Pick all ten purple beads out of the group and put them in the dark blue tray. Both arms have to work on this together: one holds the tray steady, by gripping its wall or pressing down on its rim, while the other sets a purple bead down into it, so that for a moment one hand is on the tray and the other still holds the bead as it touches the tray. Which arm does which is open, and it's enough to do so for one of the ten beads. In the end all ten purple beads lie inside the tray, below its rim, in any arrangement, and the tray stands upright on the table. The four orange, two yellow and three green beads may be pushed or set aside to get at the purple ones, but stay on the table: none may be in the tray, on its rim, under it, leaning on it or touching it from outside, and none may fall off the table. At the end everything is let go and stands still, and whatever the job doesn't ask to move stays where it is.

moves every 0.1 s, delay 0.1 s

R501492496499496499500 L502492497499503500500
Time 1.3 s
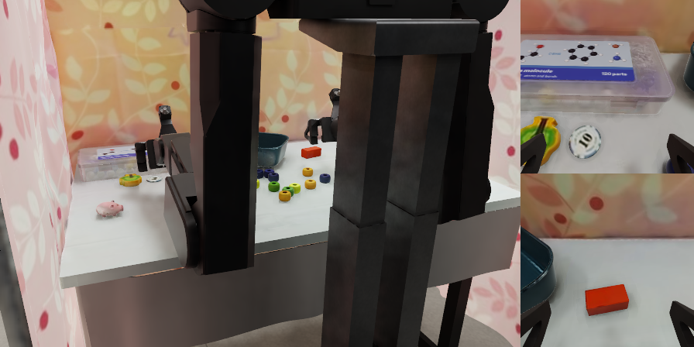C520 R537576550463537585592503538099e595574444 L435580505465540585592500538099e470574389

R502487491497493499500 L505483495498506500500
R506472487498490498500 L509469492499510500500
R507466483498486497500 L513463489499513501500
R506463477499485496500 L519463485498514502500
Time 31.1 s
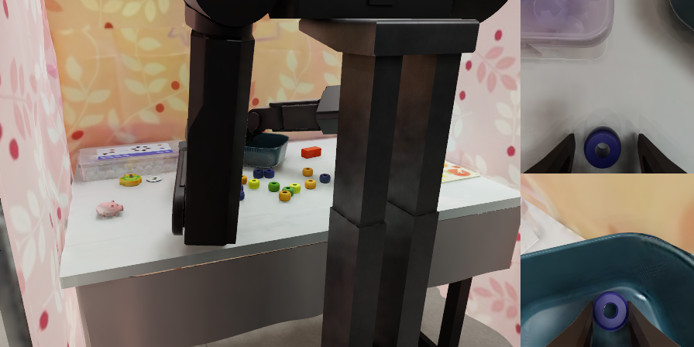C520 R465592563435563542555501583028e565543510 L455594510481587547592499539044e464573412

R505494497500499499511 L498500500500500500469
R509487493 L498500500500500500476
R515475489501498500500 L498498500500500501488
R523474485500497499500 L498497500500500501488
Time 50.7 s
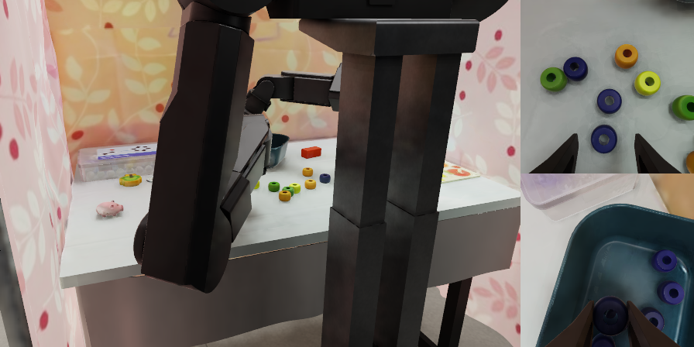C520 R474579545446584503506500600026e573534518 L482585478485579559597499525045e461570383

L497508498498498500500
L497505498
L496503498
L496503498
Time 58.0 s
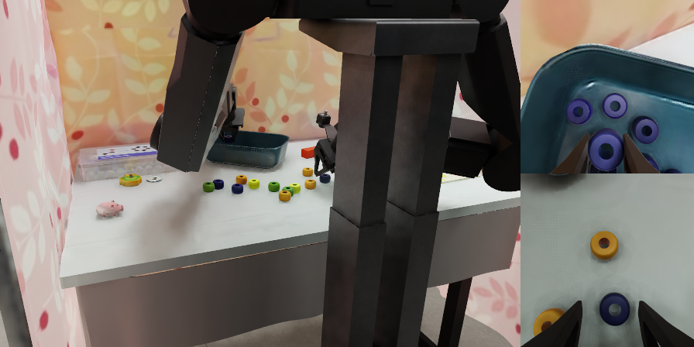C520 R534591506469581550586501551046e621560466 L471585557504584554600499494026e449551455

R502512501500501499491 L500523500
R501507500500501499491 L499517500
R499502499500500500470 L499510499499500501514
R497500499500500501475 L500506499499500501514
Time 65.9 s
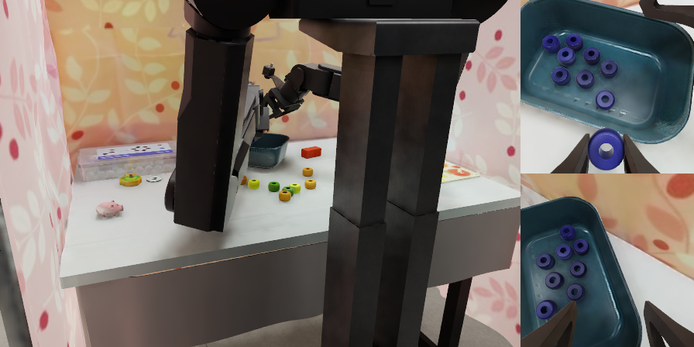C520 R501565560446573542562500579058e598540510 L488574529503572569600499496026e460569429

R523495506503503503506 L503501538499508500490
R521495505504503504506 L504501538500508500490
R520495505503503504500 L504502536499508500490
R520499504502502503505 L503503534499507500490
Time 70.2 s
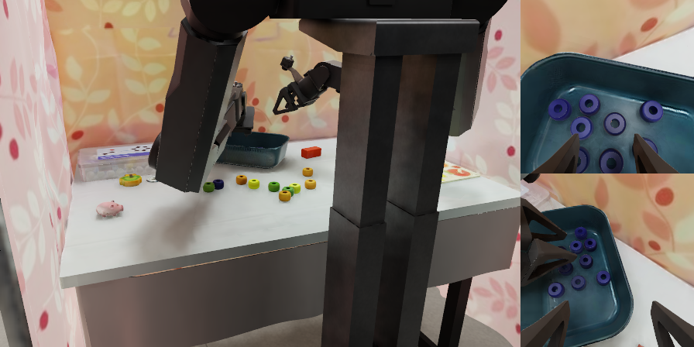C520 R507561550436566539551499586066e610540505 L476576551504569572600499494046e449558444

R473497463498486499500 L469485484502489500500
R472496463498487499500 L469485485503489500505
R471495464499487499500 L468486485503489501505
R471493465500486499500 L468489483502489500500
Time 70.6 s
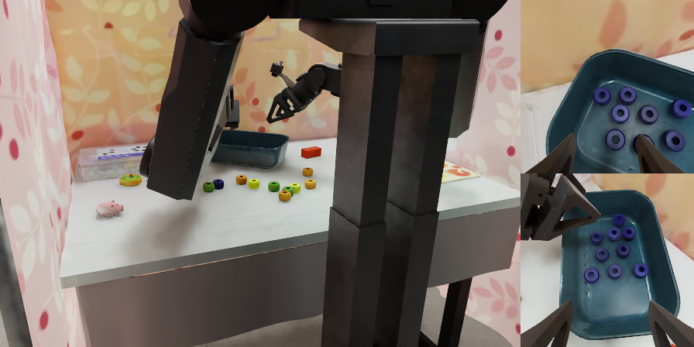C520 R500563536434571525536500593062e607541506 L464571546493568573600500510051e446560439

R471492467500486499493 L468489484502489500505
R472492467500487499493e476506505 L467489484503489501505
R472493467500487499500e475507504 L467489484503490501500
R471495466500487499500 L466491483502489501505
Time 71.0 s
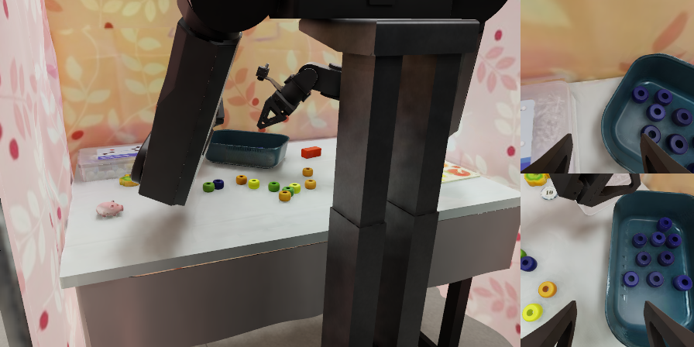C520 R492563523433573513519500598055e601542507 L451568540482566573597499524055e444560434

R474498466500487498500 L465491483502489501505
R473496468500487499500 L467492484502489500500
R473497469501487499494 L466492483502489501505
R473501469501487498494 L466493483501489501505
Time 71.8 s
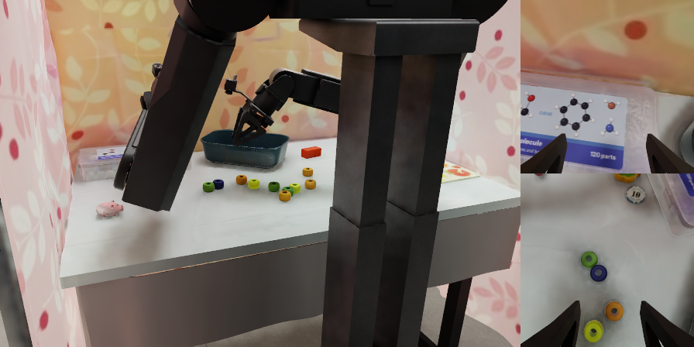C520 R477570497439579490484500599049e584546509 L425562529461563567586499551066e438560426

R482522490501494497500 L473495486501491501500e501503492
R485522498501496498500 L479497488501493501500e503504494
R490522504501498498500 L486500491501495499500
R491518503 L490501492500496500500
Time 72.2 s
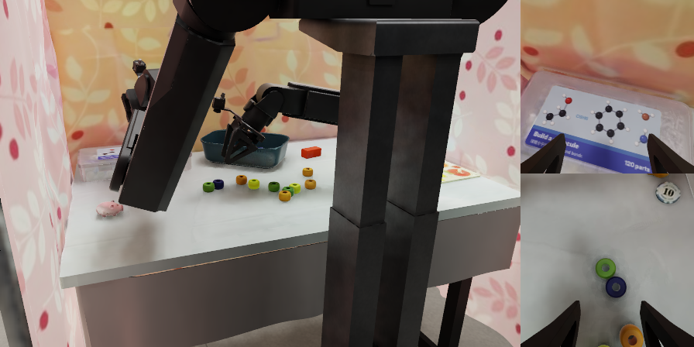C520 R473579494442580486477500597049e579547508 L416560526454561564581499558066e437560425

R492513501501498499500 L492501493500496500500
R492510498 L494501494
R492509499e490504497 L496501495
R492508499e491504496 L497502496
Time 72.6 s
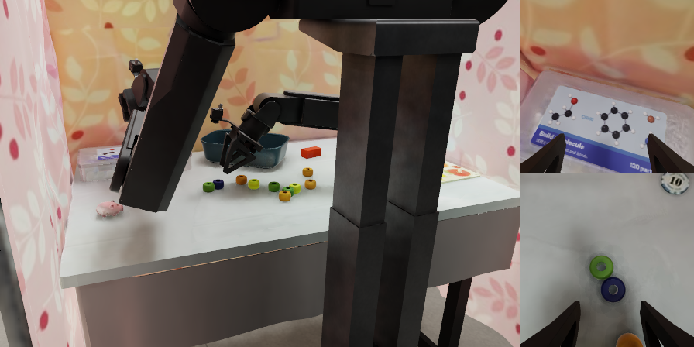C520 R472584494443581487475498597049e577547508 L415559525453561564580499560066e437560424

R492507498499499499500 L497502496
R494508497 L497501496
R493508498 L497501496
R493507497 L499502497
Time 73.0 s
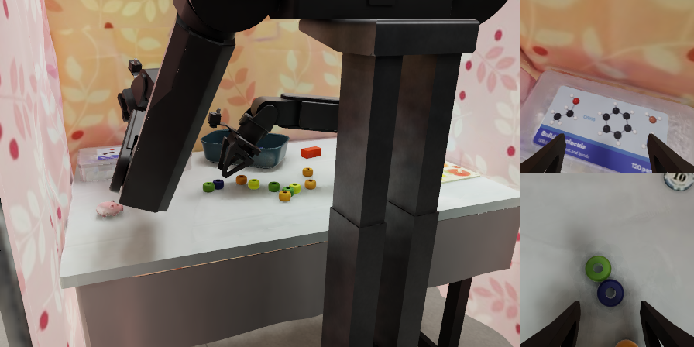C520 R471586495443581486475499597049e576548507 L414560525452561563579499561066e438560424

R494505496 L500502498
R496503495
R496502495
R496501495
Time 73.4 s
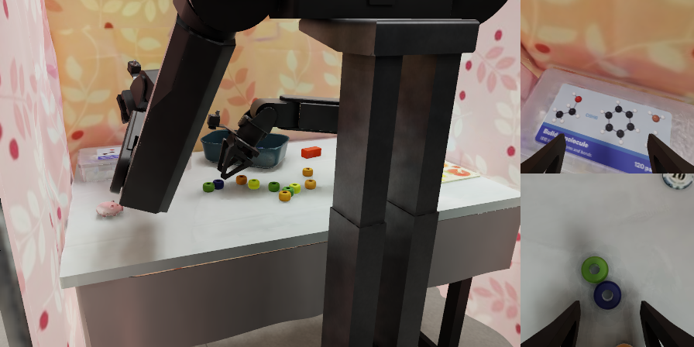C520 R470587495443581486475499597049e576548507 L414560524452561563579500561066e438560424

R495501495
R495501495
R496501497
hold
hold
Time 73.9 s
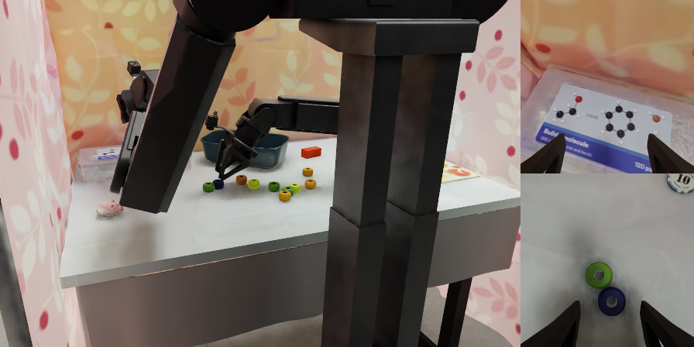C520 R469587494443581486474499597049e575548507 L414560524452561563579500561066e438560424

hold
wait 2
R498505499
R496511499
R496516499500499499500
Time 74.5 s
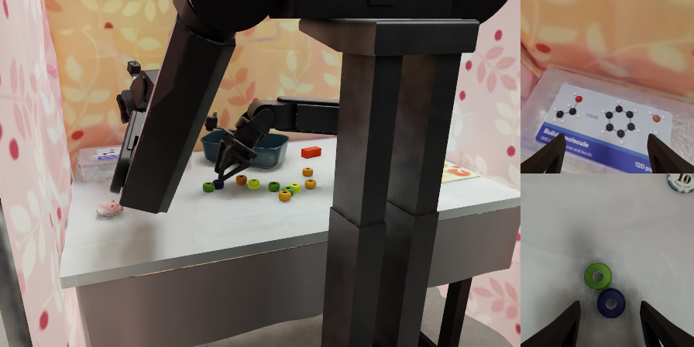C520 R468589494443581486474499597049e574548507 L414560524452561563579500561066e438560424

R498518498
R500514500500500499488
R501509500500500499488
R501504500500500500469
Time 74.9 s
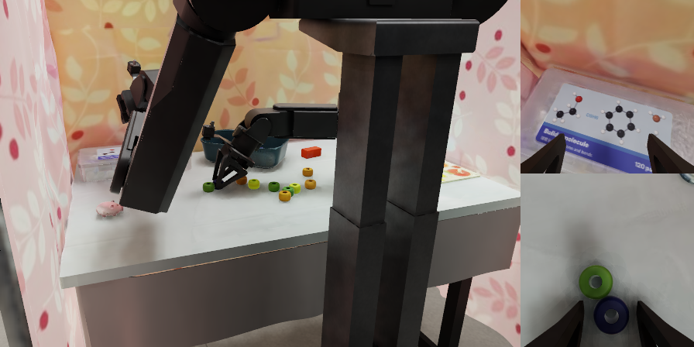C520 R468594494444581485473499596037e572549506 L414560524452561563579500561066e438560424

R500501499500500500476
R500499499500500500487
R500497499500500500487
R500487500500501500487
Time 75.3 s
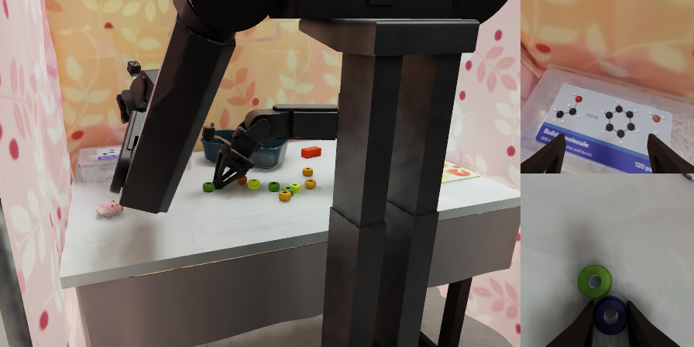C520 R468594494444581485473499596026e572549506 L414560524452561563579500561066e438560424

R500476501500503500490
R498462510500505501490
R496450520501507502490
R495456531503508502490
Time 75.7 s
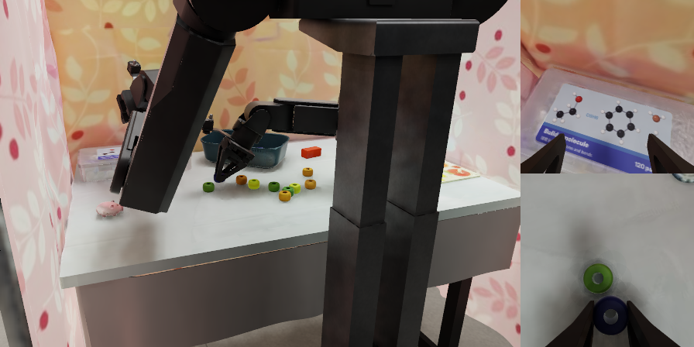C520 R469586495447584487481503598026e572548507 L414560524452561563579500561066e438560424

R493462537503508503490
R495472537502509501490e497490509
R496480539502509500490
R494485542501509500490
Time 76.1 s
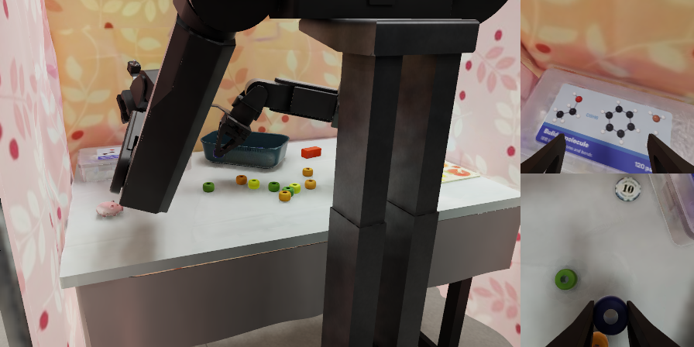C520 R467576507445583495492501600026e571545510 L414560524452561563579500561066e438560424

R495487543501509500490
R495490545502510500490
R495492543501510500490
R495493543501509499490
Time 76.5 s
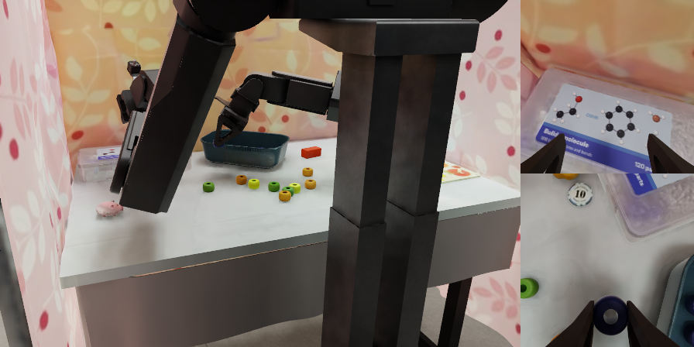C520 R466575522447584502504501600026e569541513 L414560524452561563579500561066e438560424

R495493544501509500490
R495493545501510500490
R496494543501510499490
R495496540501509499490
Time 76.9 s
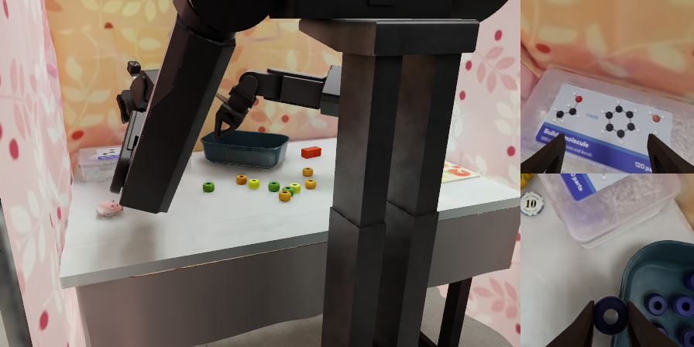C520 R464575536449585508516500599026e566537515 L414560524452561563579500561066e438560424

R495496535501508499490
R497497530500507499490
R497496525501506499490
R498494522501505499490e491495502
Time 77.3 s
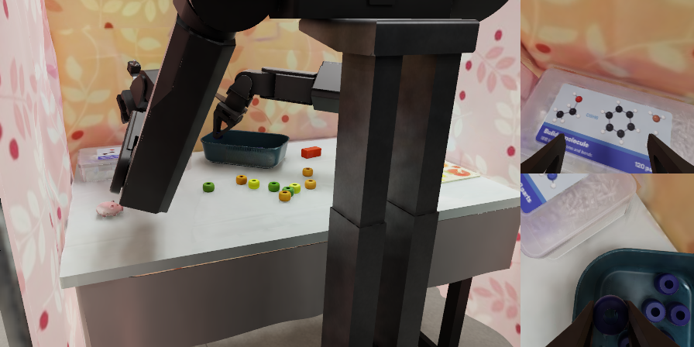C520 R463577546452587511525501597026e561535516 L414560524452561563579500561066e438560424

R497492515501503500490e494497501
R497495509
R498498507501502500490
R498500507501503499490
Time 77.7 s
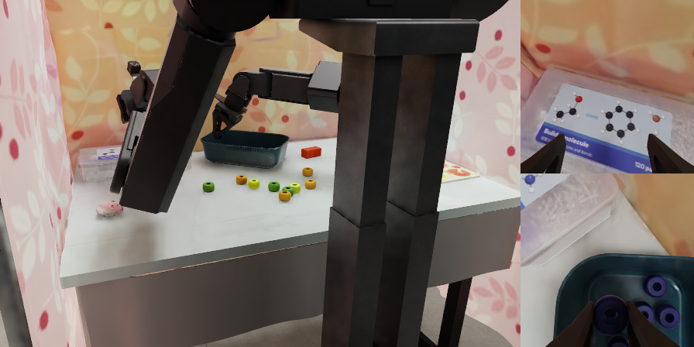C520 R463578549453587513528501596026e559534516 L414560524452561563579500561066e438560424

R497501506500503498490
R497501506
R497500507501502499490
R499497508
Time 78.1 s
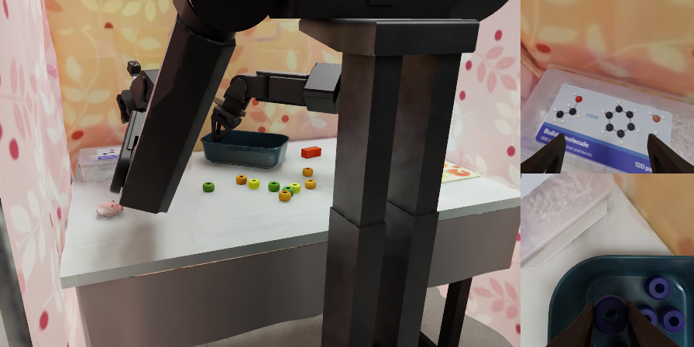C520 R462581549455589513531502595026e557534515 L414560524452561563579500561066e438560424

R498494506
R498492505
R498492505
R498492505
R498493505
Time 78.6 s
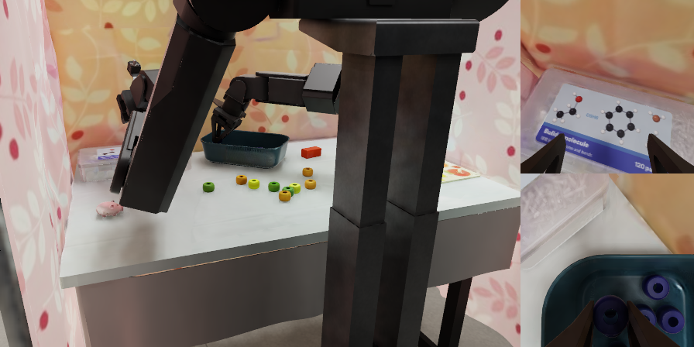C520 R462581550456589514531501595026e557534516 L414560524452561563579500561066e438560424

R498495503
R500498501
hold
hold
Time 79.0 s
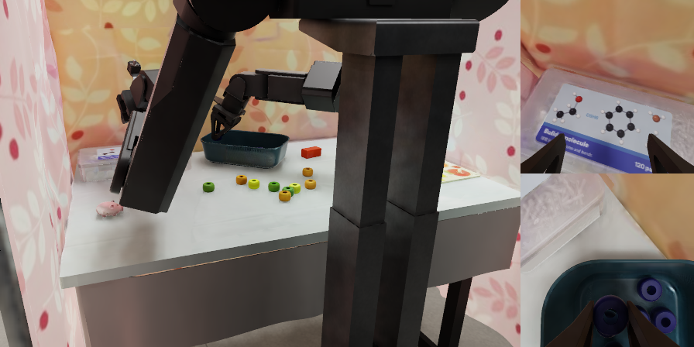C520 R462580551455588515532500595026e556533516 L414560524452561563579500561066e438560424

R500511502500500499490
R499523504
R500532503498501497490
R502532503498501496490
R502525503
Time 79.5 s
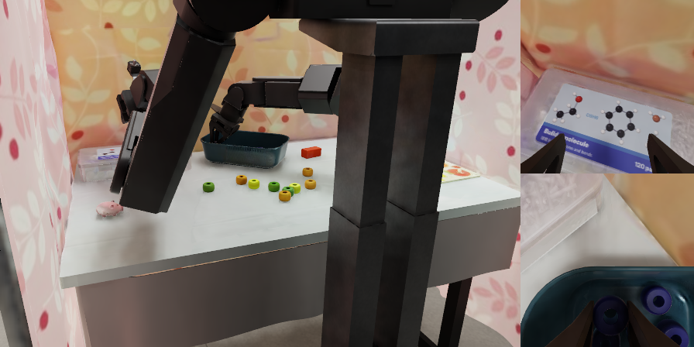C520 R460589552456589514531500595026e553533515 L414560524452561563579500561066e438560424

R502518503
R501509503500501499514
R501503501500501499514
R505492499500501501512
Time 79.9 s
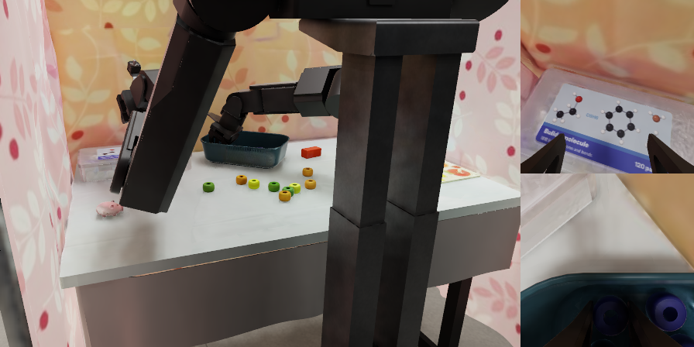C520 R460593552457589514532500595037e552533515 L414560524452561563579500561066e438560424

R507480498500502503500
R515464494503504508505
R526459492503508511505
R536464483504508513510
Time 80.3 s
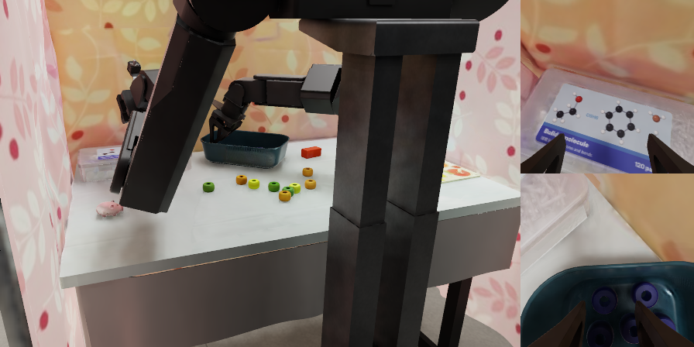C520 R465579553453585522540499592042e561537514 L414560524452561563579500561066e438560424

R538466480505509513508
R539468477506509514512
R540470479507510514509
R536480481506509511513
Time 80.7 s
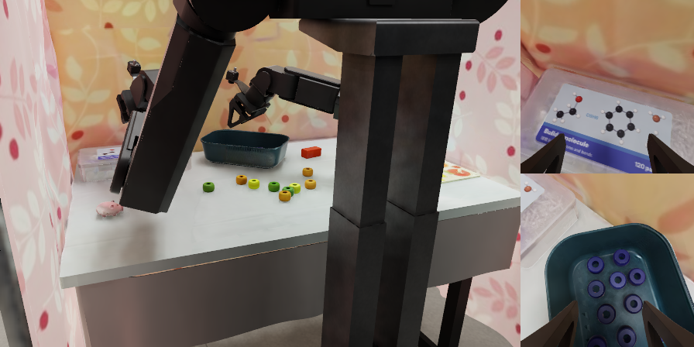C520 R480566548444573538555499583057e578546509 L414560524452561563579500561066e438560424

R528488484504506507509
R521492487503504505505
R519493492503504504500
R517498494501503502500
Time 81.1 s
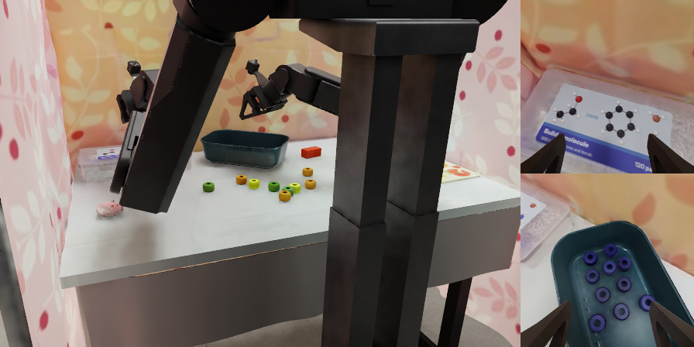C520 R487561544441565547562499579065e587551503 L414560524452561563579500561066e438560424

R515501495501503502505
R514501496501503502505e511508488
R515503494
R514503495500502501500
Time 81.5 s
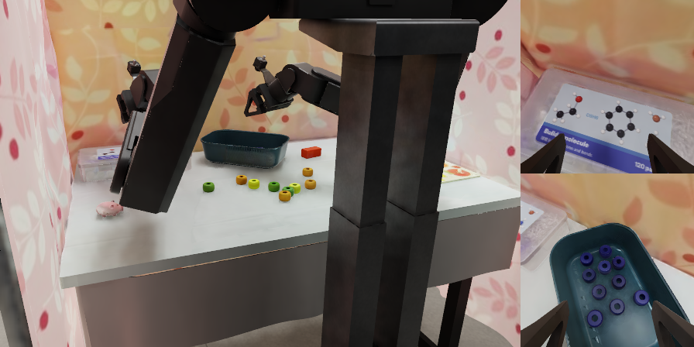C520 R490559543440563550564500577069e590553500 L414560524452561563579500561066e438560424

R514501496501503501500
R514502496501503501500
R512503496
R510504497
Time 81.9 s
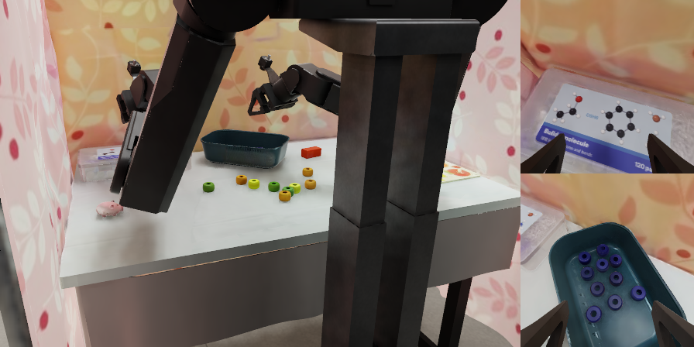C520 R492558541440560553566500575069e592554498 L414560524452561563579500561066e438560424

R509504499
R508505499
R508505499
R508505499
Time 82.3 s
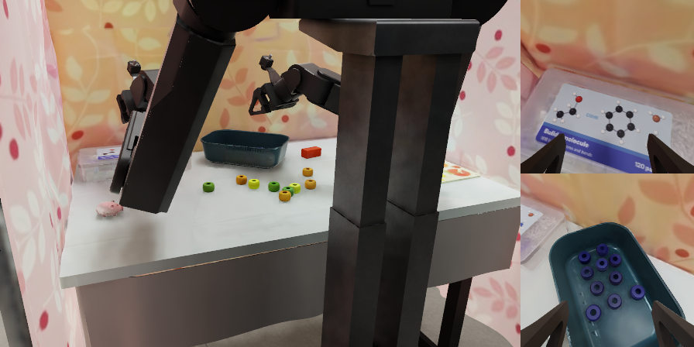C520 R493558542440560553566500575069e592554498 L414560524452561563579500561066e438560424

R505505499
R502502499
hold
hold
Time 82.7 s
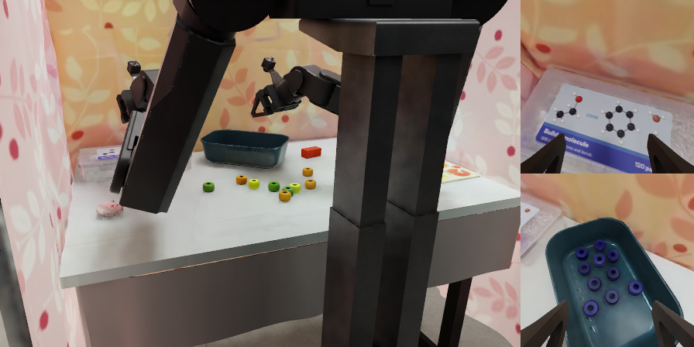C520 R494559541441561553567500575069e594554497 L414560524452561563579500561066e438560424

hold
hold
hold
hold
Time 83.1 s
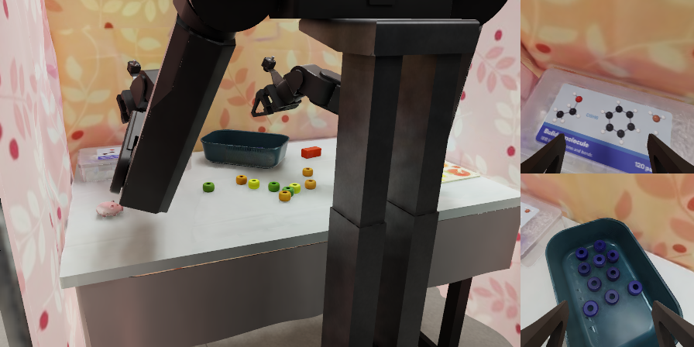C520 R495559541441561553567499575069e594554497 L414560524452561563579500561066e438560424

hold
hold
hold
hold
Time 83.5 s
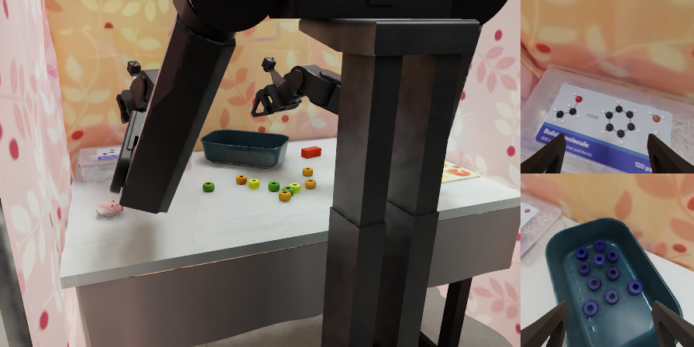C520 R495559541441561553567499575069e594554497 L414560524452561563579500561066e438560424

hold
hold
hold
hold
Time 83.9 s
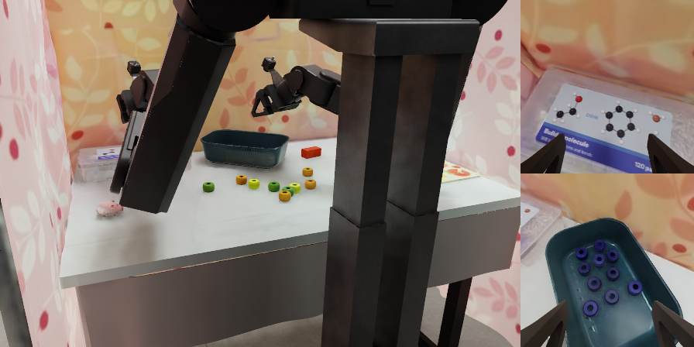C520 R495559541441561553567499575069e594554497 L414560524452561563579500561066e438560424

done
